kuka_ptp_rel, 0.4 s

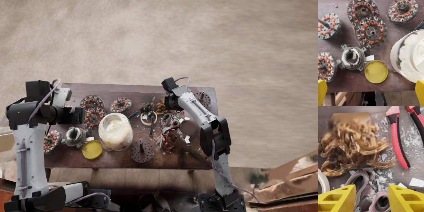R joints 29 130 114 -57 9 28, 461 -85 92, 33 1 -94, -2 -100 -1, 33. L joints 12 76 97 -84 6 11, 270 349 318, 46 0 -89, -1 -100 -1, 94. Camera -82 -17 987, 52 1 -85, 3 -100 1

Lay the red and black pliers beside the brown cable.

R: PTP_REL {A1 -3.95, A2 3.19, A3 5.62, A4 -2.83, A5 -2.45, A6 -4.67}
R: GRIP(33.4)
